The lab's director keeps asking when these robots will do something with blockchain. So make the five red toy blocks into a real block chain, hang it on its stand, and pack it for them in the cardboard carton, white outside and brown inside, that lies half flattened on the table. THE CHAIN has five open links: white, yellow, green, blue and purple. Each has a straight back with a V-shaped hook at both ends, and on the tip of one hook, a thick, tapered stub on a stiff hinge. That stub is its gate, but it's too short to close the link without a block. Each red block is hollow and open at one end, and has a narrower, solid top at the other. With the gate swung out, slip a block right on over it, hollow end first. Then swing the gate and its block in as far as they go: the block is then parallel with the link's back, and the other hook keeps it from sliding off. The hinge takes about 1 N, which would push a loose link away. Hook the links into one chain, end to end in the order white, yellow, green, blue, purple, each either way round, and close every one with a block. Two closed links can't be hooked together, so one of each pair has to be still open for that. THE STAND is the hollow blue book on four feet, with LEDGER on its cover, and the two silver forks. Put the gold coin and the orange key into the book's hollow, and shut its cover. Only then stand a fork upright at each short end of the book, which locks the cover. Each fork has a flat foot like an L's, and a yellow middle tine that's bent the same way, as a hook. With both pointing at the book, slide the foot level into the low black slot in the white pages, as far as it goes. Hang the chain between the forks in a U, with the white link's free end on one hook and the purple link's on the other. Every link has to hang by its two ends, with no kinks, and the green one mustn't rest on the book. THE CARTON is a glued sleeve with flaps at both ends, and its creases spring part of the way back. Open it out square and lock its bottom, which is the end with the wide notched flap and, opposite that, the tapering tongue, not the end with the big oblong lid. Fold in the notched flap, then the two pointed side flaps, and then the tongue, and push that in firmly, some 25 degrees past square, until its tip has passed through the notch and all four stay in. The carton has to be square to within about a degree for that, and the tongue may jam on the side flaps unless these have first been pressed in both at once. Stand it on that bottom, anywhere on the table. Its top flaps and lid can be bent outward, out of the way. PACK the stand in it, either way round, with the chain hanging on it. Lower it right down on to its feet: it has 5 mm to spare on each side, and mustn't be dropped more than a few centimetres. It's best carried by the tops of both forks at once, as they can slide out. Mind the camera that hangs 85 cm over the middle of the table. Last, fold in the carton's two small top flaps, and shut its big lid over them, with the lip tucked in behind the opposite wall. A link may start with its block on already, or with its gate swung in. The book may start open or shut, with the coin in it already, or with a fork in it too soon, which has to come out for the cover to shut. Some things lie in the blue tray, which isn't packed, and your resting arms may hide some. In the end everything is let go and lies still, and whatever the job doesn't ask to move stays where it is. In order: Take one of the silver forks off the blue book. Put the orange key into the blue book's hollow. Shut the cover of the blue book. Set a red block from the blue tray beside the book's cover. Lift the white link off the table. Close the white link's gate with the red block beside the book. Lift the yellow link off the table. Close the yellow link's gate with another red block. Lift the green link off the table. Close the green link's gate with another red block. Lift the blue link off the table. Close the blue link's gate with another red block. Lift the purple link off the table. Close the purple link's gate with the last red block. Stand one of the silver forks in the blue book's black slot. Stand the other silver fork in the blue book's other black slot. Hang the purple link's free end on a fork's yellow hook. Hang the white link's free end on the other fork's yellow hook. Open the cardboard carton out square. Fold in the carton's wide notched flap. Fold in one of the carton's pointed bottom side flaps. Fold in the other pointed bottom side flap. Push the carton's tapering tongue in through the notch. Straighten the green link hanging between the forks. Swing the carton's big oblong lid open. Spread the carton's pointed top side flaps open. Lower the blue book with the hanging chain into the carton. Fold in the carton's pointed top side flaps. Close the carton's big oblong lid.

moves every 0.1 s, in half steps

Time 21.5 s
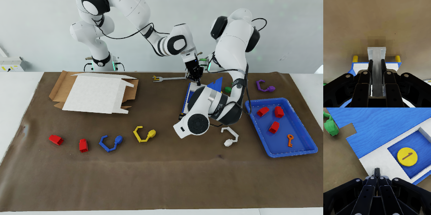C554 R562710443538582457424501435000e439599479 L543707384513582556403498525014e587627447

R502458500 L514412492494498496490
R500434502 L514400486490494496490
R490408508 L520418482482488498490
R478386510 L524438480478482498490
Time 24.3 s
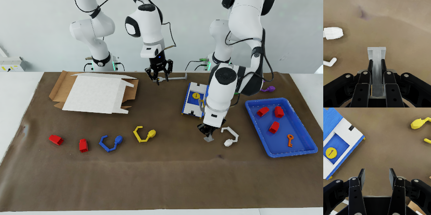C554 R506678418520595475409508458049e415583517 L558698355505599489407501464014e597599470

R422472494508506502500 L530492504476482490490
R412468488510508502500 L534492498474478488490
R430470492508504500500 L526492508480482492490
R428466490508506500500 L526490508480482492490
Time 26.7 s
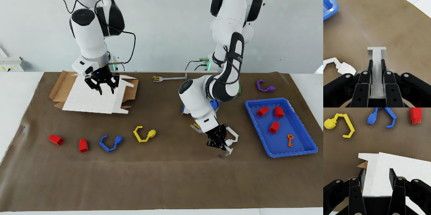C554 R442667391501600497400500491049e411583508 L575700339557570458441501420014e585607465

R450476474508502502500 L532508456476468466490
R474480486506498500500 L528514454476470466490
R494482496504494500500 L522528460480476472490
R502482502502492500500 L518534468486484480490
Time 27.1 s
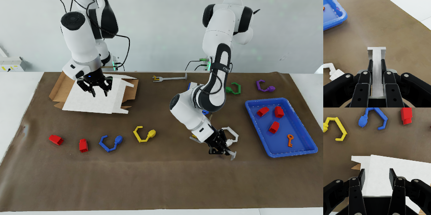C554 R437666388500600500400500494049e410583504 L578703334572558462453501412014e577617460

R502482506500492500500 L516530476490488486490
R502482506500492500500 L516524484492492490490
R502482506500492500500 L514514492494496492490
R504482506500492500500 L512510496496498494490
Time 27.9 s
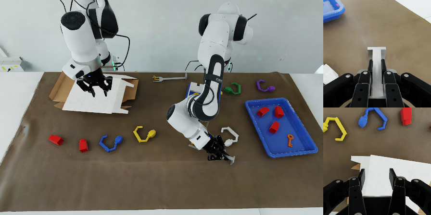C554 R437666388500600500400499493049e410584504 L579711332576554463456500410014e574624456

R504484508 L510508498496498496490
R502486508 L510504498
R502486508 L510504500
R502488508 L512504500
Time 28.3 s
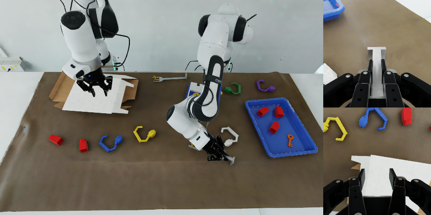C554 R437666388500600500400499493049e410584504 L579711331576554463456499410014e574625455

R502488508 L512504500
R502488506 L510504500
R500490506 L508504502
R500490506 L508502502
R500492506 L508502502
R500492506 L508502502
R500492506 L508502502
R500492506 L508502502
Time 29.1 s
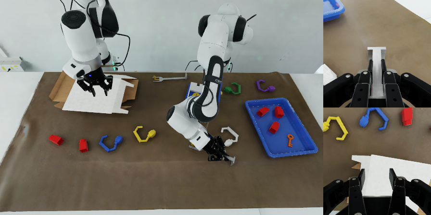C554 R437665388499600500400499492049e410584504 L580711331576553463456499410014e574625455

R500492506 L508502502
R498492506 L506502502
R498494506 L504502504
R496494506 L502502504
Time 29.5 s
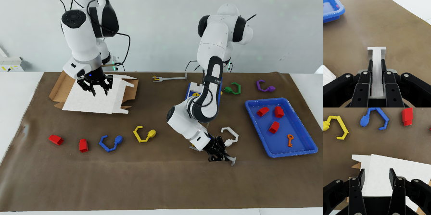C554 R438665388499600500400499491049e411584504 L580711331577552462457499410014e573626455

R498496506 L502502504
R498496506 L502502504
R498496506 L502502504
R498496506 L502502504
R498496506 L502502504
R498496506 L502502504
R498496506 L502502504
R500498504 L502502504
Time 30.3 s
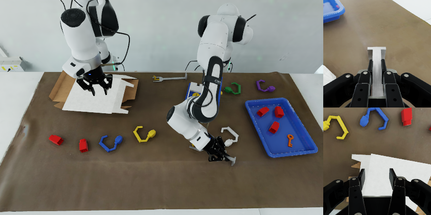C554 R437664388499600500400499491049e411583505 L580711331577552462457499410014e573626455

L502502504
R502504504 L502502504
R502504502 L500502504
R500506502 L500502504
R500506502 L500502504502500500521
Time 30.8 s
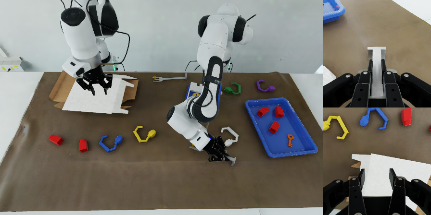C554 R437663388499600500400499491049e411583505 L580711331577552462457499410014e573626455

R500506502 L500502504502500500521
R502506502 L500502504502500500521
R502506502 L500500502502500500511
R502506502 L496496500
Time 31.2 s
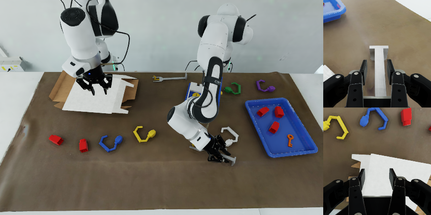C554 R437664388499600500400499491049e411583505 L581712332577552463457500410035e573626455

R502506502 L496494498
R502506502 L496494498
R502504502 L496494498
R502504502 L496494498
L496494498
L496494498
L496494498
L496494498
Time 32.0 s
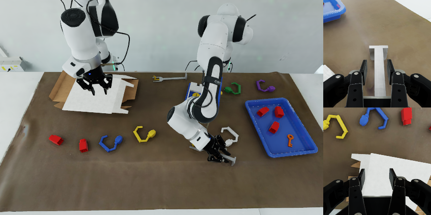C554 R437664389499600500400499491049e411583505 L581712332577552463457500410035e573626455

L498480498
L498468500
L502446502
L504426504
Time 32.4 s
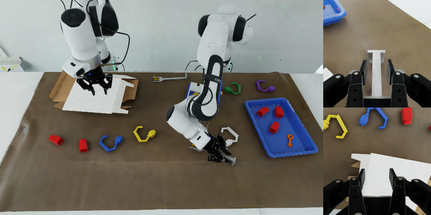C554 R437664389499600500400499491049e411583505 L580708331577551462457498410035e574624456

L516416508510506502492
L526414512516510504492
L546438522528516506493
L566464532538520508500
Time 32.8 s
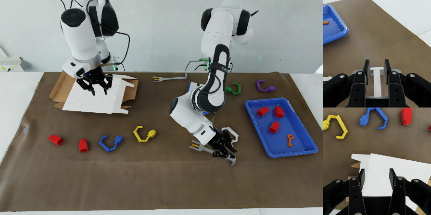C554 R437664389499600500400499491049e411583505 L583695330576553462453504412027e577618459

L580494538544524512500
L584512538548528516500
L582520540548532518500
L578520542548534520500
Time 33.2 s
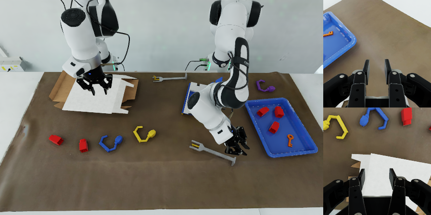C554 R437664389499600500400499491049e411583505 L597695333570563467443522421027e586610461

L574516544546536520500
L570512544544536520500
L568510544542538522500
L568510542540540522500
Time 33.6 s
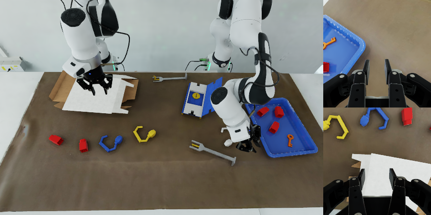C554 R437664389500600500400499491049e411583505 L609696337560575473430534437027e595604464

L568508540538540522500
L568508540536542522500
L566506538534542522500
L564506536532544522500
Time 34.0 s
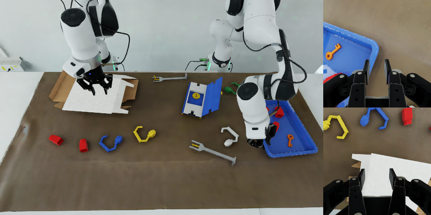C554 R437664389500600500400499491049e411583505 L622698341549585479417538459027e603601466

L564504534530544522500
L564502534528544522500
L566502532526546522500
L566500530524546524500
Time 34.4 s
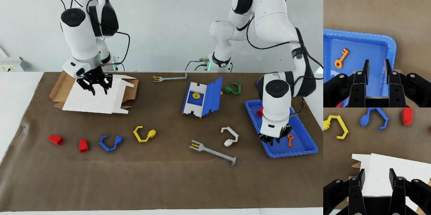C554 R437664389500600500400499491049e411583505 L634699345537592485408534483027e610599468

L566500530522546524500
L566500528520546524500
L566498528518546524500
L566496526518546524500
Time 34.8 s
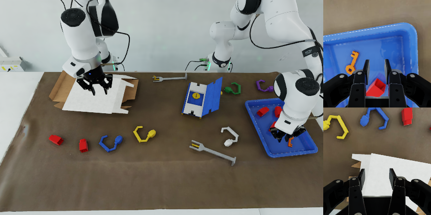C554 R437664389500600500400499491049e411583505 L646701349523597490403524509027e616599468

L568494526516546524500
L564492520514544524500
L546492510510534518500
L538494504508528516500
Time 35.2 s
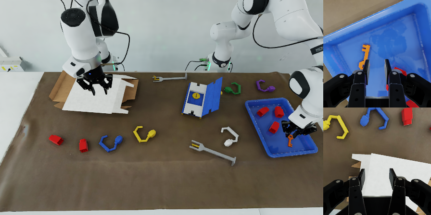C554 R437664389500600500400500491049e411583505 L656700354512599495405513529027e621599469

L528498498506526516500
L526502494506524516500
L528504490504520514500
L522504486502514510500
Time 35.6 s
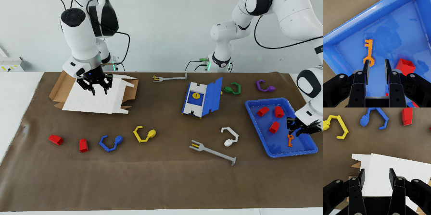C554 R437664389500600500400500491049e411583505 L661700356507600498408507539027e624600468

L518504484502512510500
L514504486502512510500
L516502488502512510500
L520502488502512510500
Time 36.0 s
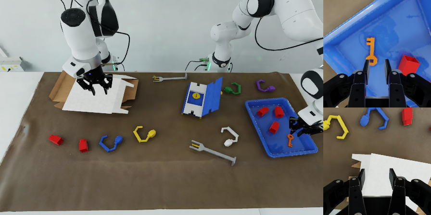C554 R437664389500600500400500491049e411583505 L663700357504600500410504544027e626601467

L522502488500512510500
L516502486500510510500
L510502486498508508500
L504502484498504506500
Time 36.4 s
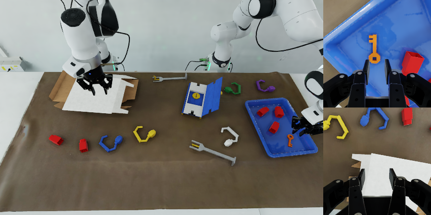C554 R437664389500600500400500491049e411583505 L665700357502600501412501547027e627602466

L502502484498504506500
L500502484498504506500
L502500486498502506500
L504500486498502506500
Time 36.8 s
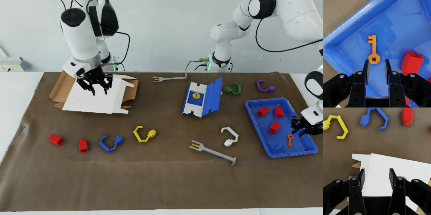C554 R437664389500600500400500491049e411583505 L665701357502600502412501548027e627602466

L504500486496502506500
L504502486496502504500
L504502486496502504500
L504502486496502504500
L504502486496502504500
L504502486496502504500
L504502486496502504500
L504502486
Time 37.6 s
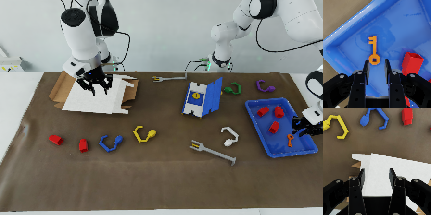C554 R437664389500600500400500491049e411583505 L665701356501600501412500548027e628602466

L502502490
L500500492
L500500492
L500500494
L500500494
L500500494
L500500494
L500500494
L500500494
L500500496
L500502496
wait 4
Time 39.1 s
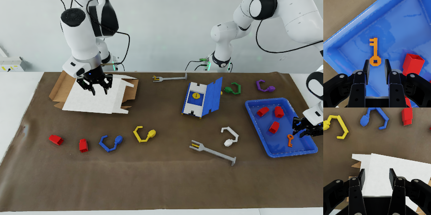C554 R437664389500600500400500491049e411583505 L665701355500600500413500549027e628603465

hold
hold
hold
L500514500
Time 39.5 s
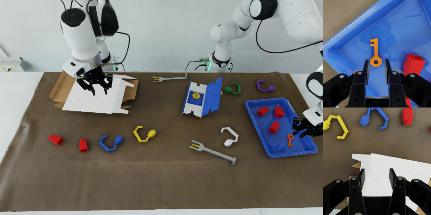C554 R437664389500600500400500491049e411583505 L665701355500600500413500549027e628603465

L500530500
L500548500
L500560502
L498550504
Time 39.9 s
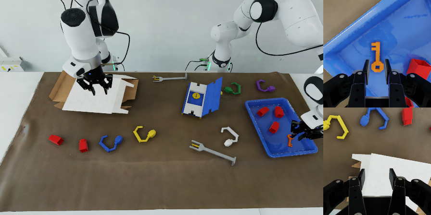C554 R437664389500600500400500491049e411583505 L666707354500600500413500549027e629605463

L498546508
L496538510
L496532510
L496522512
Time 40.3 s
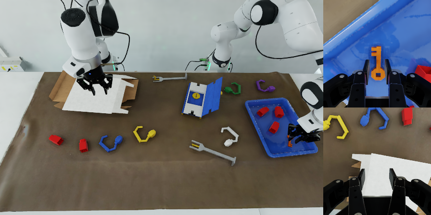C554 R437664389500600500400500491049e411583505 L666713354500600500413500549027e630607461

L496518512
L496516510
L496518510
L496518510
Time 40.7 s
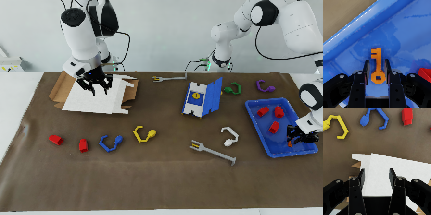C554 R437664389500600500400500491049e411583505 L666715354500600500413500549027e630607461

L496520512
L496520512
L496516512
L496510510
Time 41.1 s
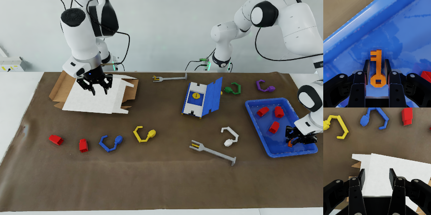C554 R437664389500600500400500491049e411583505 L666718354500600500413500548027e630608460

L496504510
L496504510
L496504510
L496504510
L496504510
L496504510
L496504510
L494506516
L492510520
L492510520502500500472
L492510520502500500472
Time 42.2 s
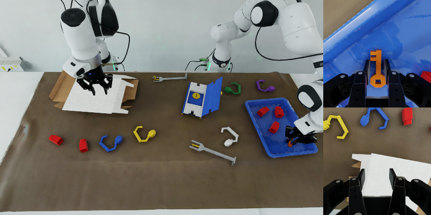C554 R437664389500600500400500491049e411583505 L666717354500600499413501549021e630608460

L494510520502500500473
L494510520502500500484
L494510520502500500484
L494510520502500500484
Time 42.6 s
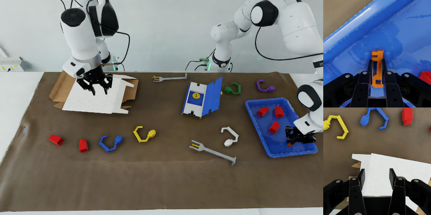C554 R437664389500600500400500491049e411583505 L665717354500600499413501549015e630608460

L494510520
L494510520
L494510520
L494510520
L494510520
L494510520
L494510520
L494510520
L494510520
L494510520
L494510520
L494510520
L496508518504500500514
L496508514502500500512
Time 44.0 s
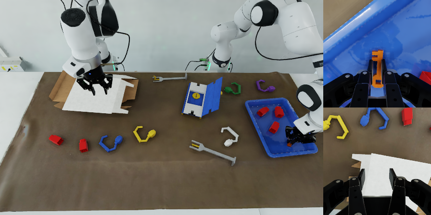C554 R437664389500600500400500491049e411583505 L665717354500600499413501549019e630607461

L496504510502500500512
L496500506
L496488504
L498478500500500500500
L498458500
